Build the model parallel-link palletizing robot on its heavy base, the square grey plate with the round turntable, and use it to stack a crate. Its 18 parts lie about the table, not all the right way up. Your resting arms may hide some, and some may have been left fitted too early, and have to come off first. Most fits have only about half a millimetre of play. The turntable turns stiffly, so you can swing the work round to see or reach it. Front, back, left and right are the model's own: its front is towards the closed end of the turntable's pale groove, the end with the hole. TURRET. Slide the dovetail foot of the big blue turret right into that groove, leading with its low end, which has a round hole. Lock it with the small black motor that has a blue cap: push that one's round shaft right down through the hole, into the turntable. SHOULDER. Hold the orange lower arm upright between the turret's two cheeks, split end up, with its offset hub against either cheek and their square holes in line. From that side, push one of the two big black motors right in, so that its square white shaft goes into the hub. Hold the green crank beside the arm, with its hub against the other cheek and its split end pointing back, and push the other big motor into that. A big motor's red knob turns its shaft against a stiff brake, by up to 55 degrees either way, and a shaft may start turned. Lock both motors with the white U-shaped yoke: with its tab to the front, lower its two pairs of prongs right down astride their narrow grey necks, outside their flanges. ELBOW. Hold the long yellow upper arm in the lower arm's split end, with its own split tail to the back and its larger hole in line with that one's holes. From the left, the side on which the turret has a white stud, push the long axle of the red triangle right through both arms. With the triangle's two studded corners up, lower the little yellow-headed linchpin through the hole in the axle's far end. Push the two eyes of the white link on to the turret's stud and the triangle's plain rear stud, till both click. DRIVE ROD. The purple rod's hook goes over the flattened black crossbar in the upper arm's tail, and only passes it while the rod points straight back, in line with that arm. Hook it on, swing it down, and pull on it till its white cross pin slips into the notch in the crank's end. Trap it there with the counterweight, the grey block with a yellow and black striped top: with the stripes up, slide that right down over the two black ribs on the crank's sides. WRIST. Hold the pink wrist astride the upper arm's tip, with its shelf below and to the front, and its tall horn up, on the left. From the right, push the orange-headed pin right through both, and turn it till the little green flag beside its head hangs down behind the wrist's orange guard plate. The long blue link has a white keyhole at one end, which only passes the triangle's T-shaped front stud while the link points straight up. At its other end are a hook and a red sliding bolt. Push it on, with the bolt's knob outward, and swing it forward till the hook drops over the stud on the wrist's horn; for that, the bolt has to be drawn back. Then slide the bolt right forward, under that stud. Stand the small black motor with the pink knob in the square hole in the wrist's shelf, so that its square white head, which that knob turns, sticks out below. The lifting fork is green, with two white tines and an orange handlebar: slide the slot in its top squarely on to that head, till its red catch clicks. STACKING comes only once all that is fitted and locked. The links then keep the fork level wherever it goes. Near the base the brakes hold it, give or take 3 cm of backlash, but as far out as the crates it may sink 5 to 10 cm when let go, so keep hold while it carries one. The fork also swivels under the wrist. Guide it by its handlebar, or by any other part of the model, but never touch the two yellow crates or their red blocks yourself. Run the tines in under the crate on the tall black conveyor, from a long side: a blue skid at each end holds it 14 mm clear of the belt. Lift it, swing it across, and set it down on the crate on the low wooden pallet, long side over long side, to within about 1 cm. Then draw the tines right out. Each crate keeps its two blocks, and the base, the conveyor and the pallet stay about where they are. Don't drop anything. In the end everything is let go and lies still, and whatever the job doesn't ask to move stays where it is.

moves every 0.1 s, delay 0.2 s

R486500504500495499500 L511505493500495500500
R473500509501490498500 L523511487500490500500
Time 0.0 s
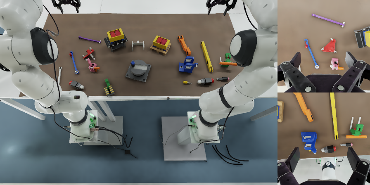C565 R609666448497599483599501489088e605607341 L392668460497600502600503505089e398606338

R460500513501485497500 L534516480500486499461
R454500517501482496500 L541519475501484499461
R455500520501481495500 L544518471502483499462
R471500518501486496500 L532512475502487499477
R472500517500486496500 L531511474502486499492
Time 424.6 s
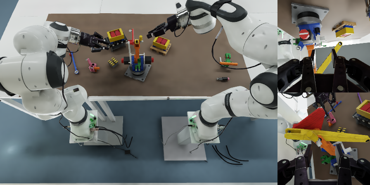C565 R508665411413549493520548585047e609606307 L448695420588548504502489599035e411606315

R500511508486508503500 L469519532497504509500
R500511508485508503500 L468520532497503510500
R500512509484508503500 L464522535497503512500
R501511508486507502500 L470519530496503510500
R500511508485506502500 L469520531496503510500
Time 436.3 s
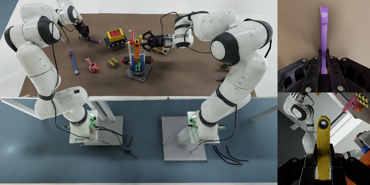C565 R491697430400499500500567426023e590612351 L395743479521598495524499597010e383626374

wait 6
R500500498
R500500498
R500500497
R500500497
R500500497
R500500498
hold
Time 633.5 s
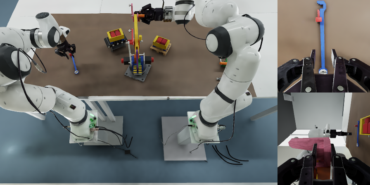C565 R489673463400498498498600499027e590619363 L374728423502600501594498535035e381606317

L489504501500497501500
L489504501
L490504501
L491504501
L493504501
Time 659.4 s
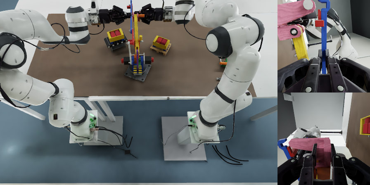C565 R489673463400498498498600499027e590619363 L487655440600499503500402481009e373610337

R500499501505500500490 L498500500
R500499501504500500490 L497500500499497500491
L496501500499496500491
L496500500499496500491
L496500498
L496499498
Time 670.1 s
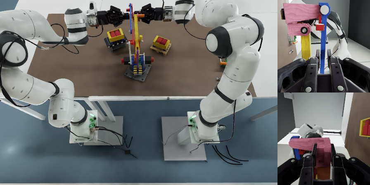C565 R489673463400498498498600504027e590619363 L483657442600495504496400496017e373610339

L508504519502500504500
L507504520501500505500
L507505521501500505500
L508504521501500505500
L508503518501500505500
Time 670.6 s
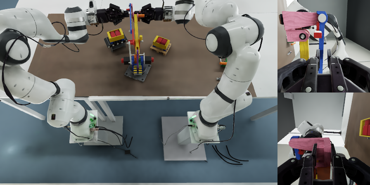C565 R489673463400498498498600504027e590619363 L482656445600494504494400496017e375610341

L508503514501500505500
L508502511501500505500
L507502510501500504500
L507502510500499504500
L507502509500499504500
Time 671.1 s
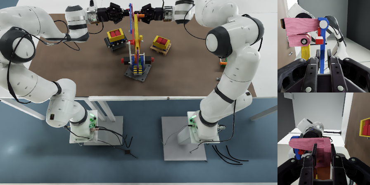C565 R489673463400498498498600504027e590619363 L483657448600494504494400495017e379610343

L507504508501500505500
L507506505500500505500
L505508504499500504500
L503507502499500503500
L502506500
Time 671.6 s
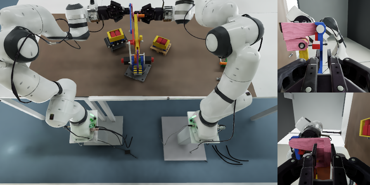C565 R490673463400498498498600504027e590619363 L484656450600495504496400494017e382609343

R498500498 L501504498
hold
L497498499
L497498499
L497498499
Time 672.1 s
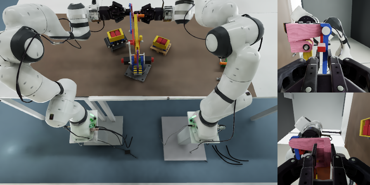C565 R489673463400498497498600504027e590619363 L485658450600499504499400494017e386608343

L497498499
L498498499
L498497499
L499497498
L499497498
L499497498
L499497498
L499498498
L499498498
L500500498
L500500500
L501501502
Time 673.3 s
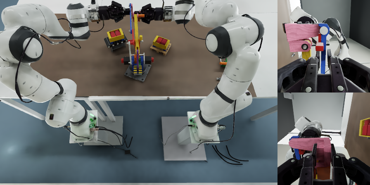C565 R489673463400498498498600504027e590619363 L484657450600497504498400495017e385609343

L501501504
L501501506
L501501508
L502500509
L503499510
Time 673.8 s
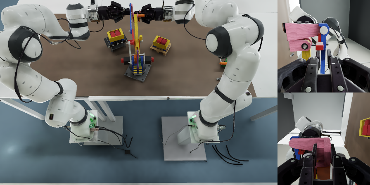C565 R489673463400498498498600504027e590619363 L484657450600496504496400495017e384609344

L504498511
L504497511
L504497512
L503496512
L503496512
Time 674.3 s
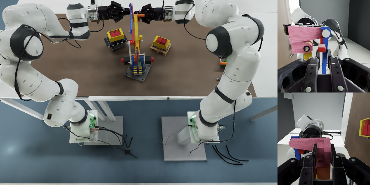C565 R490673463400498498498600504027e590619363 L483658452600496504496400496017e384609346

L502496510
L502495508
L502495507
L502495506
L502495506
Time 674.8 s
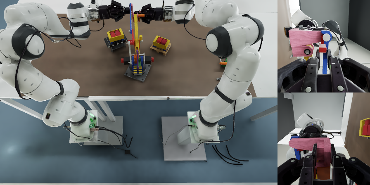C565 R489673463400498498498600504027e590619363 L484658454600496504496400496017e385610347

L502495506
L502496505
L502499504
L501501503
L500502502
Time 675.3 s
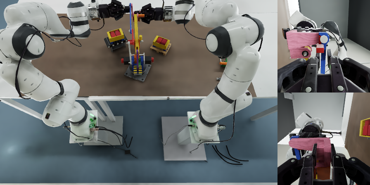C565 R489673463400498498498600504027e590619363 L484657455600495504496400495017e385610347

L499502502
L499502501
L499501501
L499501501
L499501501
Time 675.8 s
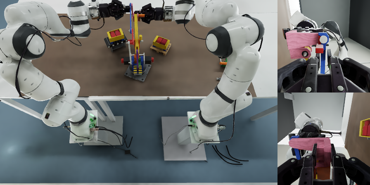C565 R490673463400498498498600504027e590619363 L484657455600497503497400494017e385610347

L499501501
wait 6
L499501497
L499502493
L499502493
L500502490501500501500
L502503489
R502501501 L503503490
R503501502 L507505490
R504501503 L510506490
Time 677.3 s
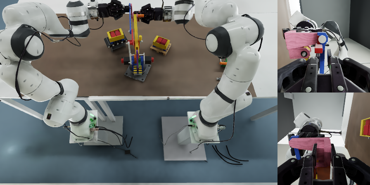C565 R489673462400498497498600504027e590619363 L483656454600497504498400494017e385609346

R504501503 L512506490
R504501503 L511506490
R504501503 L509505491
R503501503 L507505492
R502501502 L506505493
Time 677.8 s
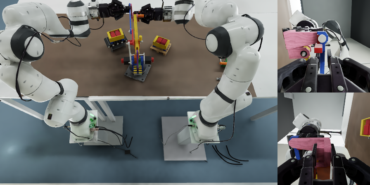C565 R489673462400498497498600504027e590619363 L485656453600499504499400493017e385609345

R502500502 L506504493
R501500502 L506504493
L505504493
L503503494
L501502497
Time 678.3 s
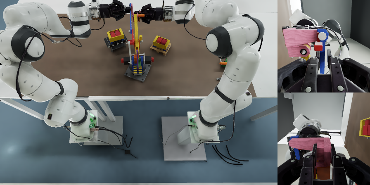C565 R490673463400498498498600504027e590619363 L486656452600498504499400494017e386609345

hold
hold
hold
hold
hold
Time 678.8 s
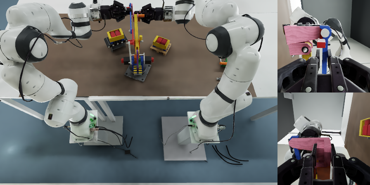C565 R490673463400498498498600504027e590619363 L487658451600499504499400494017e389608344

hold
hold
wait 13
L500499500501500499482
L500499500501500499482
L500500500501500499483
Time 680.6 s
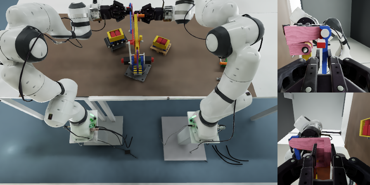C565 R489673463400498498498600504027e590619363 L486657451600498504499400493017e389608344

L500500500500500500490
L501501500500500500490
L501501500500500500490
hold
hold
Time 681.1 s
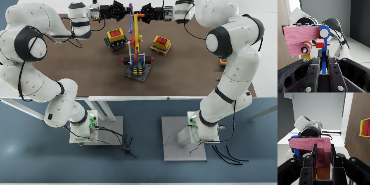C565 R489672463400498498498600504027e590619363 L486657451600498504498400493010e388608344

hold
hold
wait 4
R500501500499500500528
R500501500499500500528
R500501500500500500528
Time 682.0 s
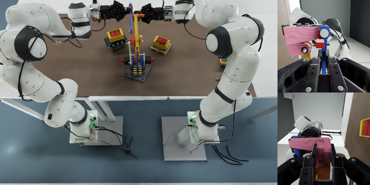C565 R489673463400498498498600504027e590619363 L486657451600497504498400493010e388608344

R500500500500500500520
R500500500500500500506
hold
hold
hold
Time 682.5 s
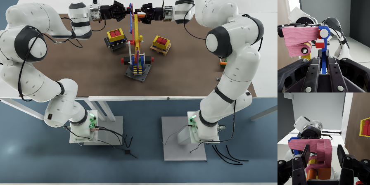C565 R489673463400498498498600503055e590619363 L487657451600497503498400493010e388608344

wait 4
R509499504
R517499508
R527499513
R534499516
R541501514499499499500
R545503512498499498500
R546507500494499495500
R546509490491499493500
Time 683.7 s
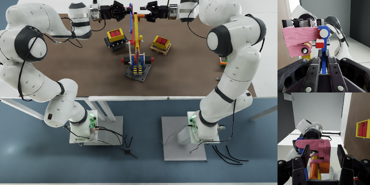C565 R499673468400499499499600503055e593619364 L487657451600498504498400493010e388608344

R546511480488499491500
R535506478491500493500
R536504471491501493500
R538504467490501492500
R544506463488502491500
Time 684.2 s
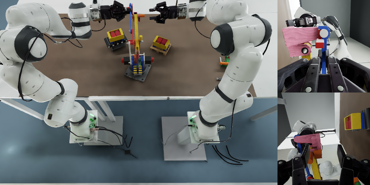C565 R513678468400508498508599492055e596618364 L487657451600498504498400493010e388608344

R537503468490502493500
R539503467490502493494
R540505465490502492494
R544508463488503491494
R535504468491503493500
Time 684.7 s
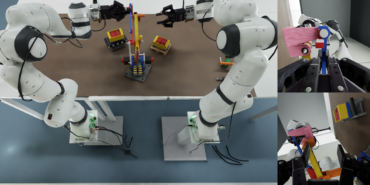C565 R525682462402518498518596479052e600614357 L487657451600498504498400493010e388608344

R536504466491503493500
R538506465490504492500
R543509463489504491500
R535505469492504493500
R536505468492505493500
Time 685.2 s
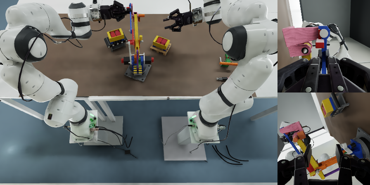C565 R537686454404528497527590466049e603611350 L486657451600498504498400493010e388608344

R536507466490505492500
R541510464489506491500
R533506469492505493500
R534506469492505493500
R536507467491506492500
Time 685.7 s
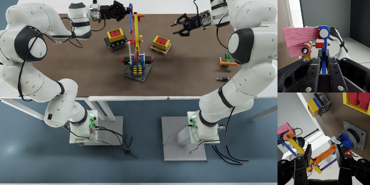C565 R550691447407537497534582453049e605608344 L486657451600498504498400493010e388608344

R540510465490507490500
R532506469493506493500
R532505468493506493500
R534507466492507492500
R539510464490507490500
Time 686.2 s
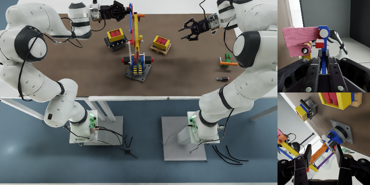C565 R563695440411546498538572442049e607607337 L486657451600498504498400493010e388608344

R531506469493506493500
R531506469493507493500
R533508467493508492500
R538511464491508491500
R529507468494507493500
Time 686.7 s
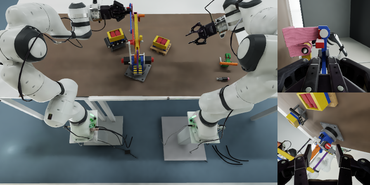C565 R575699433416555498541560431049e609606331 L487657451600498504498400493010e388608344

R529506468494507493500
R531508467493508492500
R536510465492509491500
R528507470494507493500
R528507469495508493500
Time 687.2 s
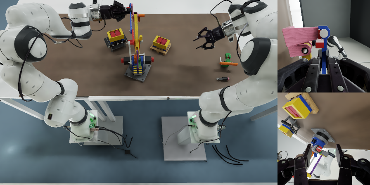C565 R588703426423563498541547422049e610605325 L487657451600498504498400493010e388608344

R530509467494509492500
R535511464493510491500
R526508469495508493500
R527508469495508493500
R528509468495509492500
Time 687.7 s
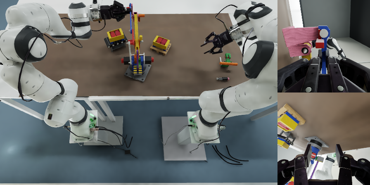C565 R601707419430571498537534414049e610605320 L487657451600498504498400493010e388608344

R533511465494510491500
R525508470496508493500
R526508469496509493500
R528510468496509492500
R532512465495511491500
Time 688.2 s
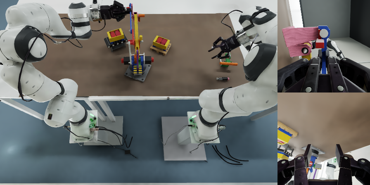C565 R613711412437578499530523408049e609605316 L487657451600498504498400493010e388608344

R523509470496508493500
R524509470496509493500
R526510469496510492500
R531512467496511491500
R522509471497509493500
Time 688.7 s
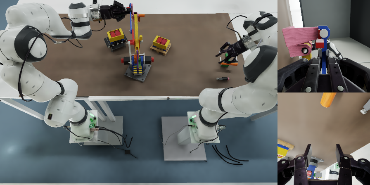C565 R626715405445583499522513403049e608605313 L487657451600498504498400493010e388608344

R523509470498509493500
R525510469497510492500
R530513467497511490500
R521510472498509493500
R519510473498508493500
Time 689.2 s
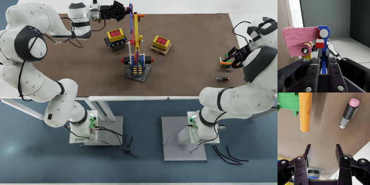C565 R639719398454589499510505401049e607605311 L487657451600498504498400493010e388608344

R516510474499508494500
R515510475499507494500
R512510476499506495500
R509508478499505495500
R504509482500504496500
